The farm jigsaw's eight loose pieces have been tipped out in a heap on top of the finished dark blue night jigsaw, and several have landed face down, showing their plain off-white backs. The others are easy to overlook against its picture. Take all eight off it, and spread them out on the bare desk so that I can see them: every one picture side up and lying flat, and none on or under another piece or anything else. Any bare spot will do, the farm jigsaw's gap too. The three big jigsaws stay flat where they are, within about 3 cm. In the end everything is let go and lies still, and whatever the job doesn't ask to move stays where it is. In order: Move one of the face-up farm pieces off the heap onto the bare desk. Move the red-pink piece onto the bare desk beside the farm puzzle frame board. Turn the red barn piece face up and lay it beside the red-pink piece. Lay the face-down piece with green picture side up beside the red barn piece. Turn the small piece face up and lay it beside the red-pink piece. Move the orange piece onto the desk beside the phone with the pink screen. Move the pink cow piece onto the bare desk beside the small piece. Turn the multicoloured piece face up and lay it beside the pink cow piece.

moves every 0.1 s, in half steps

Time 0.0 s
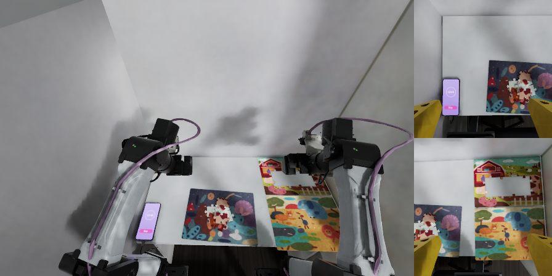C545 R576626341501587550600501497095 L465629343502589546600498499094

L512514501496496496478
L524526502491492493478
L551558506483480485488
L575584508474472480500
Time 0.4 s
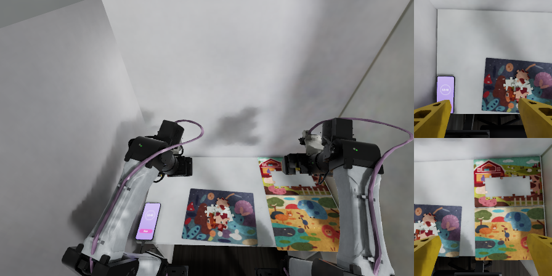C545 R576626341501587550600501497095 L469634343503591541600495503073

L597612510466458479500
L611624513464448477500
L620632514462438481500
L622634516460432483500
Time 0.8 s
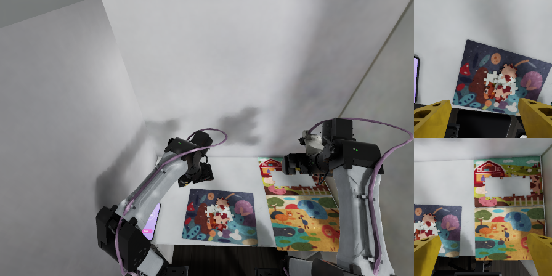C545 R576626341501587550600501497095 L487654344504598521597491524073

L616628514463430491500
L607622511465430495500
L591602508476440500500
L575588510482448502500
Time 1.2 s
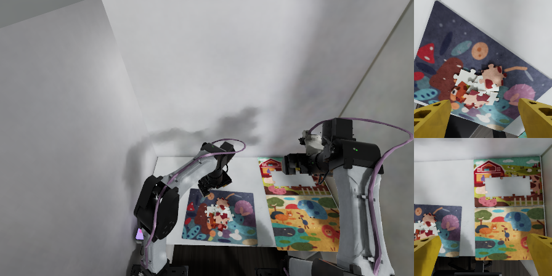C545 R576626341501587550600501497095 L505676346501600503586498551073

L545568506490462501500
L522556502494474501500
L506540499498484500500
L499534494496490502500
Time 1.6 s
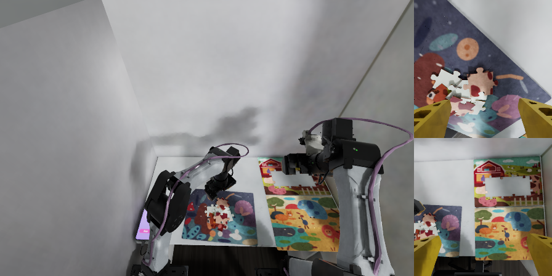C545 R576626341501587550600501497095 L509684348502600502580497560073

L497526492496494504500
L495518492494496504500
L493516489495498506500
L491514487493498507500
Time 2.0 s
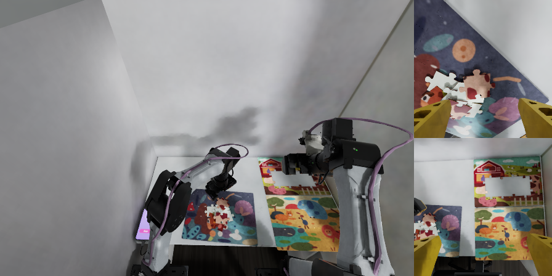C545 R576626341501587550600501497095 L510685348504600503579495561073

L491514485493498507500
L491514485493498507500
L491514485493498507500
L491514485493498507500
L489514485493498507500
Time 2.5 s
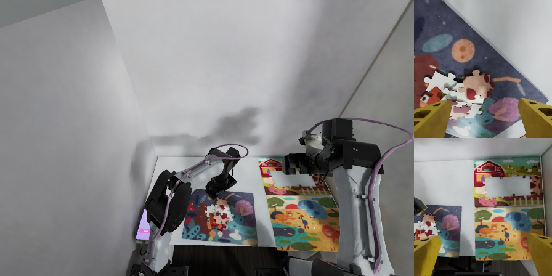C545 R576626341501587550600501497095 L510685348504600503579495561073

L489514485493498507500
L491512485493498507500
L491510485493498507500
L491510485493498507500
L491510485491510509500
L493510485491522509500
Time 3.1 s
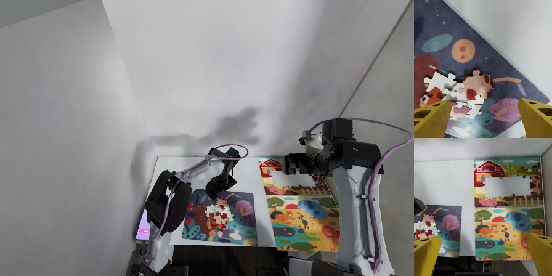C545 R576626341501587550600501497095 L510686348504600503580495560073

L496510482491550511500
L502508482489576511500
L506504481489604511500
L508502481487624511500
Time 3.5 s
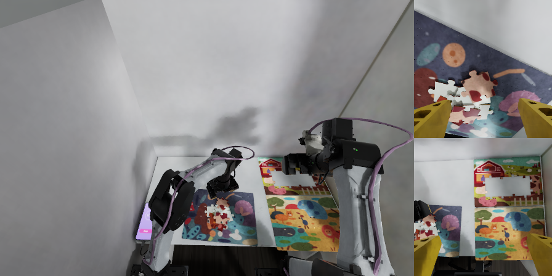C545 R576626341501587550600501497095 L512687348502600501595498530073

L506502477485636511500
L506502477485644511500
L502514478485642511500
L502526478483638510500
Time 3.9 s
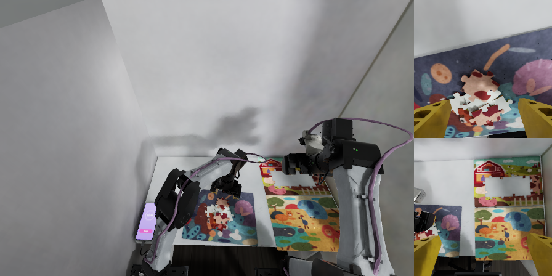C545 R576626341501587550600501497095 L514687346499600497594500465073

L498544480485620509500
L499554484487602507500
L495558488491572507500
L493564491493546507500
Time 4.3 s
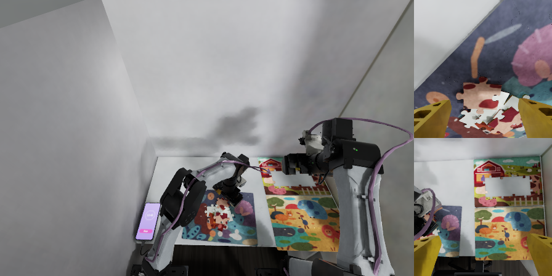C545 R576626341501587550600501497095 L515694345496600494568499427073

L491558493495526506500
L494548495495516506500
L494536495497510506500
L494530495497506506500
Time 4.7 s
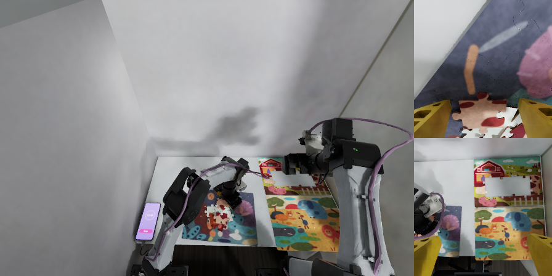C545 R576626341501587550600501497095 L515700345496600494563498422073

L491528491497504506500
L489526489497504506500
L489514489495504506500
L487506487493502509500
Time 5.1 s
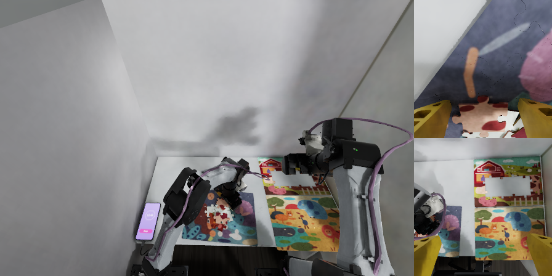C545 R576626341501587550600501497095 L515701345495600495562499422073

L485506487493502507500
L489506489495502506500
L489506489495502506500
L489506489495502506500
L487506491495502506500
L487506489495502506500
L489506489495502506500
L489506489495502506500
L489506489495502506500
L489506489495502506500
L489506489494502504500
L489506489494502504500
L489506489494500504500
L489496489494500504500
L489486489495500506500
